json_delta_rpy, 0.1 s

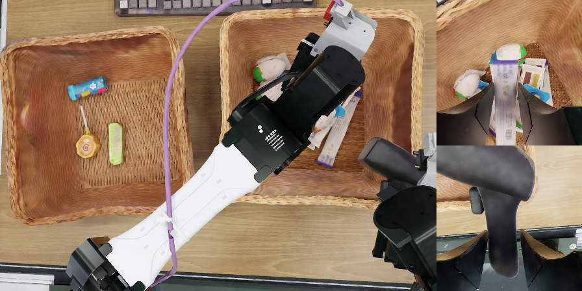R 205 -192 236, 40 -3 -92, -7 -100 0, 40. L 429 -94 146, 63 -35 -69, -49 -87 0, 29. Camera 286 -11 855, 3 11 -99, 2 -99 -11

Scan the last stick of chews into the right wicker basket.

{"right": {"grip": 0.00}, "left": {"position": {"x": -0.7, "y": -0.3, "z": 0.6}, "rotation": {"roll": -0.2, "pitch": 0.1, "yaw": 0.0}, "grip": 0.56}}
